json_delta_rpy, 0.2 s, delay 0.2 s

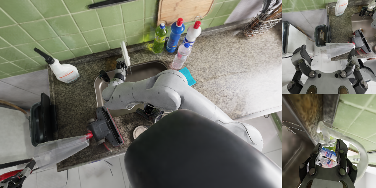R 573 -126 215, 69 -66 -31, 41 0 91, 47. L 356 438 403, 73 -31 -61, -40 -92 -1, 121. Camera 191 17 956, 23 -15 -96, -56 -83 0

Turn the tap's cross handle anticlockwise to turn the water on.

{"right": {"position": {"x": 0.1, "y": 0.6, "z": -0.1}, "rotation": {"roll": -8.6, "pitch": 6.7, "yaw": 4.2}, "grip": 0.28}}
